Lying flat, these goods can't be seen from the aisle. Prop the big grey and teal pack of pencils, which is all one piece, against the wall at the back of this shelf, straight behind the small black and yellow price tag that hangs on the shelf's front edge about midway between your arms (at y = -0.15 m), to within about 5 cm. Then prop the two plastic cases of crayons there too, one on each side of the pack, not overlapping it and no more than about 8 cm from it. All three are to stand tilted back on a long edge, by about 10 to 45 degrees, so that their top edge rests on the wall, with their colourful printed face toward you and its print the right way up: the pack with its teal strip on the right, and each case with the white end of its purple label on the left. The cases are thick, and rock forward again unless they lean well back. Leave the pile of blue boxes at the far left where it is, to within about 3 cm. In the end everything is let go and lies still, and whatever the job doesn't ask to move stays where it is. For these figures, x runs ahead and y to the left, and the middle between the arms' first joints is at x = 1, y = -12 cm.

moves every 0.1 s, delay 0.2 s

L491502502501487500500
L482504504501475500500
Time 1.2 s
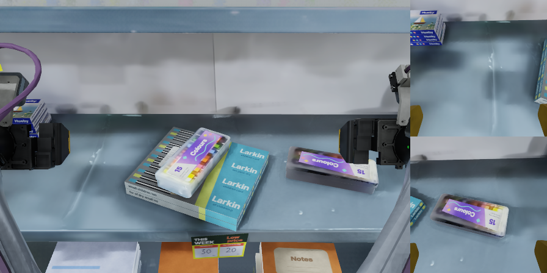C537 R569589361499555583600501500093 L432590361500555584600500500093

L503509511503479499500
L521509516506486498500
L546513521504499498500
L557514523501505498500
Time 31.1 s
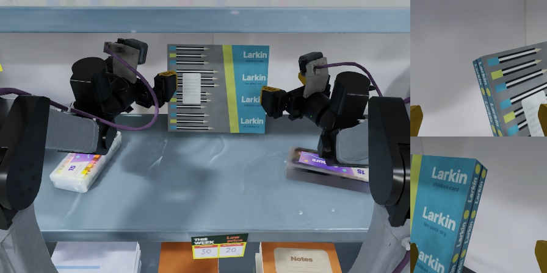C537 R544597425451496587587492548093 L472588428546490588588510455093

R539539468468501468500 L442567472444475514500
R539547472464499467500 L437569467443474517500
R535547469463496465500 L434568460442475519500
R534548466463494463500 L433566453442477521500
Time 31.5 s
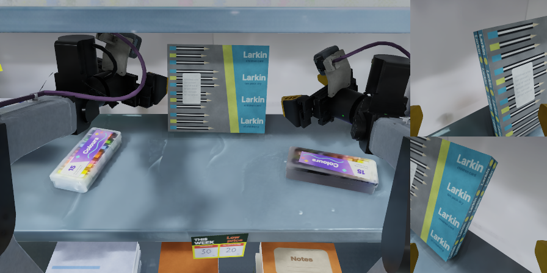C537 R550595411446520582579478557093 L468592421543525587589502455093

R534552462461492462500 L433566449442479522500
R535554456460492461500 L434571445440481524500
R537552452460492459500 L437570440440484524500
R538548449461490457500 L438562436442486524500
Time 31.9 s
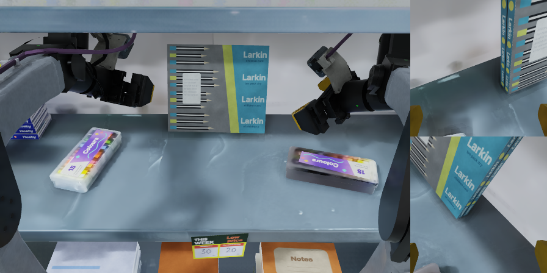C537 R553600407445553565562475574093 L460598415532562572592497462093

R538542449462489457500 L441551436449488523500
R539538448463488458500 L445542438454490522500
R540532450466490462500 L451532443462491520500
R541526452470492465500 L455525450469492518500
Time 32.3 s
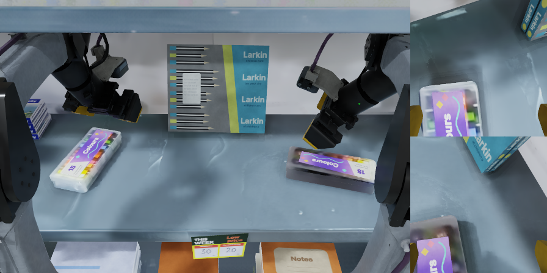C537 R556610400457581539543481588093 L452610408521588542594493467093

R539518458476495470500 L458519457476492517500
R537511464480497474500 L460515463480492516500
R535506471485500478500 L462513468483492515500
R534504475488502481500 L463513470484492515500
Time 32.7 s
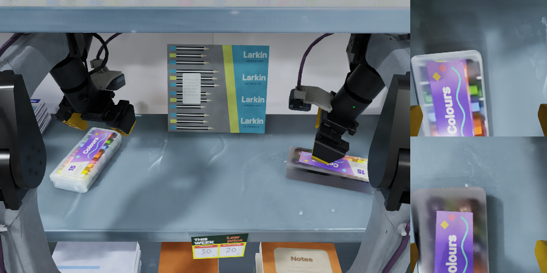C537 R558617394471594517529492595093 L449614402517595526594492468093

R532503477490503483500 L463513470485492515500
R531502478490503485500 L463513471485492515500
R530502479490503485500 L467512473486493514500
R529502479491503486500 L475511476488496512500
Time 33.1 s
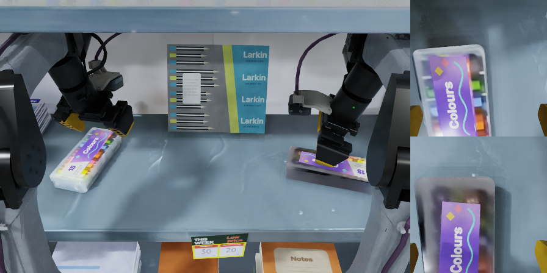C537 R559617392475596513527494596093 L447615401515596524595493470093

R527502481491502486500 L482509480490497510500
R524502484493502488500 L487507485493498508500
R520501488495502489500 L490506489495499507500
R515501492496501491500 L493505493496499505500
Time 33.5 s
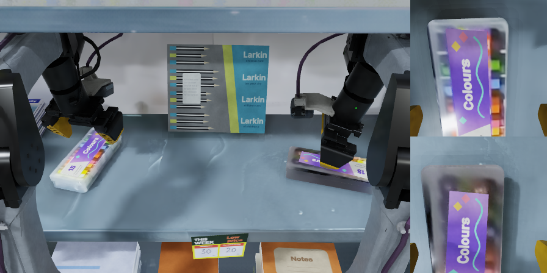C537 R561617390479597509527497596093 L442616397508598518596497474093

R511501495498501493500 L496502496498500503500
R507500498499500496500 L498500499
R504500500
hold
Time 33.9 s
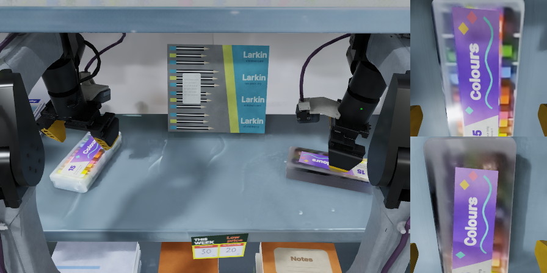C537 R565618387486599505528499596093 L440617395502599514597501474093

hold
hold
hold
hold
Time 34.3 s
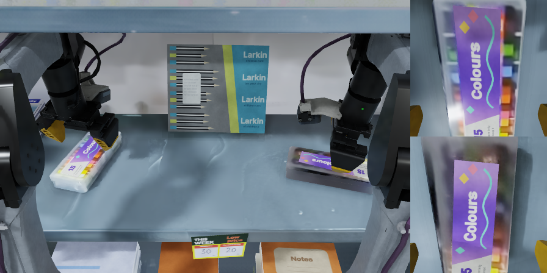C537 R566618387488599504527499596093 L440617395502599514597502474093

R499504502502500500500 L501504503502499499500
R499508503503500500500 L500508505503498500500
R499514502 L500512505503498500500
R499517502 L499511507504498500500
R499514502503500500500 L500508508505499500500
R499510503504500500500 L500506508506499500500
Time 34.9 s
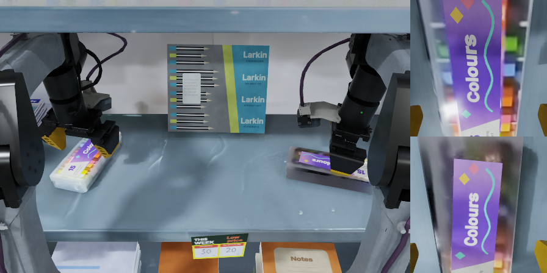C537 R566621386488599503527501596093 L440622393502600509597500474093

R499506502504500500500 L499503508506499500500
R499505501504500500500 L499500507506498500500
R499502501504500500500 L499495508506498500500
R499500501504500500500 L499493508506498500500
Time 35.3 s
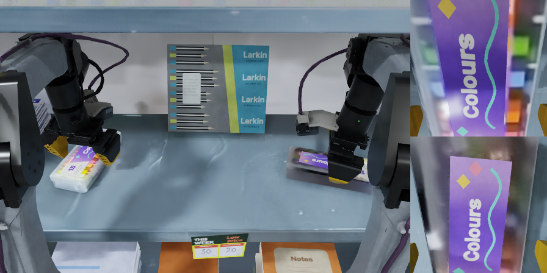C537 R566625386487599501527502596093 L440626392502600508597500474093

R499499502504500500500 L500492507506499500500
R499499501504500500500 L500492507506499500500
R499499501504500500500 L500492507506499500500
R499499501504500500500 L500493506506499500500
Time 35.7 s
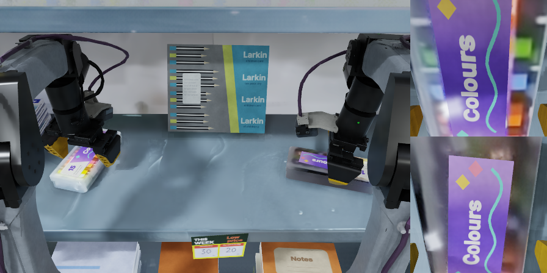C537 R566625386487599501527502596093 L440627393502600508597500474093

R499498501503500500500 L500493504505499500500
R499499502 L500495502503499500500
hold
hold
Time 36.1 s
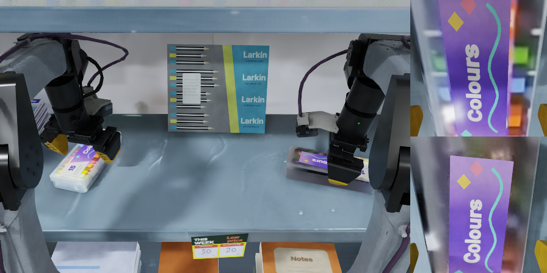C537 R566625386488599504527499596093 L440625394502599513597501474093

hold
hold
hold
R499500499500500500460 L500501500499500500460
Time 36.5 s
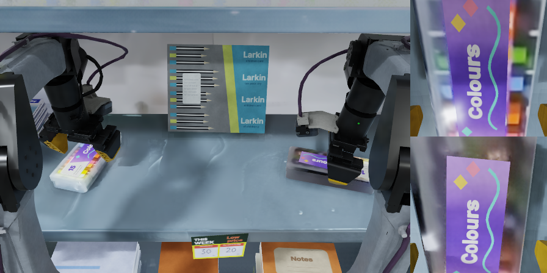C537 R566625387488599505527499596093 L440625394502599514597502475093

R499500499500500500460 L500501500499500500460
R499500500500500500460 L500501500499500500460
R499500500500500500460 L500501500499500500460
R499500500500500500460 L500501500499500500460
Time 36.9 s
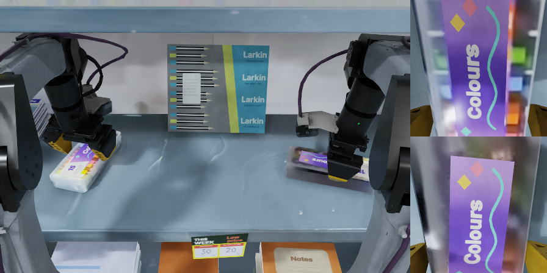C537 R566625386488599505527499596073 L440624394502599514597501475074

R500500500500500500460
hold
hold
hold
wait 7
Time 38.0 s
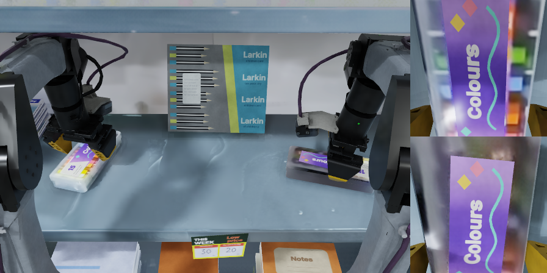C537 R566625386488599505527499596073 L440625394502599514597501475074

hold
R499491503501508502490 L499490508504506502490
R498482507502515504490 L499480515509511505490
R498478515505524506490 L501475524516519508490
R498476521509531508490 L503471529522526510490
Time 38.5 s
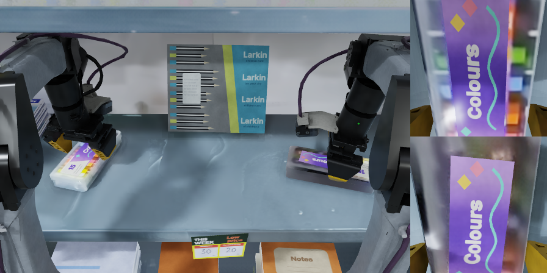C537 R566625387488599505529499596073 L440624396502599514597502474074

R500482523509538510490 L506473533526532513490
R502484526511542511490 L510471536531537515490
R502484528513545511490 L511470536534539517490
R502486529514547512490 L511471538535540518490
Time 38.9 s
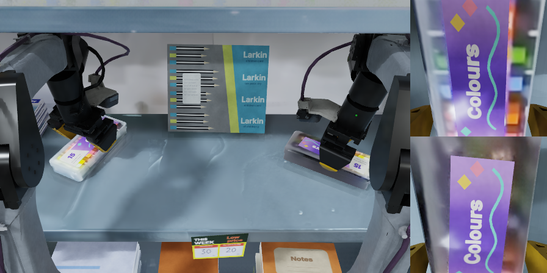C537 R565621390485598513554497584073 L440622402501597526589511456074

R502488529514547513490 L510471543536539520490
R502487531515548513490 L511471546537538522490
R502486533516547514490 L513470546538537524490
R503484535517547514490 L514468546539537525490
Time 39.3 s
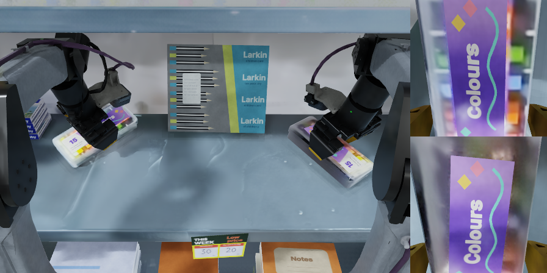C537 R566620395486595527584497554073 L442619409501588548567535434074

R503483537517546515490 L516467544538535525490
R503482538518546516490 L518466542537534524490
R502483538517545518490 L519466538535530522490
R502484538517545520490 L519467535533526519490
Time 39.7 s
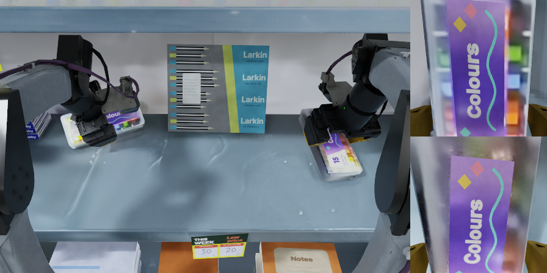C537 R566619400490591541599505513073 L444619419502574567534563430074

R501486538518543522490 L516475535527521515490
R501486538518542524490 L514485535522516511490
R500485538519541526490 L511490532517512507490
R500485540520540527490 L509495526513508505490
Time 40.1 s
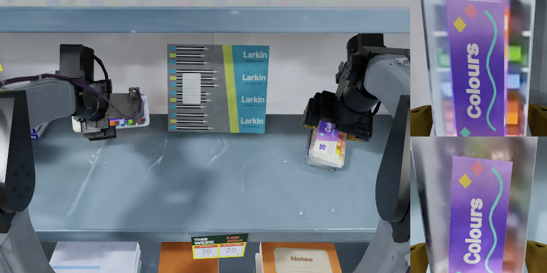C537 R567617407496584554594521474073 L447618427508561579509578438074

R501484540521538528490 L507498517509506504490
R503482540522538529490 L506502511506504504490
R505480539523537529490 L505503510505503504490
R507478540525537529490 L504504508504503504490
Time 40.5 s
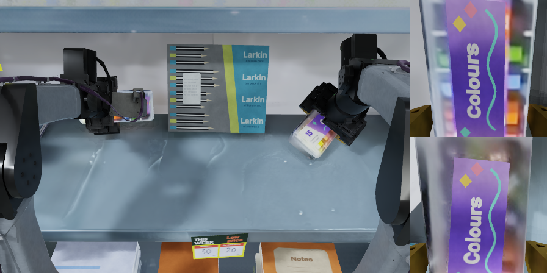C537 R566617414497577564571547447074 L448619433512555583504583444074

R507477540525536528490 L504504507504503503490
R508476540525535527490 L504503505503502503490
R507475540525531523490 L504503504503502503490
R506478539523528520490 L504502504503502503490
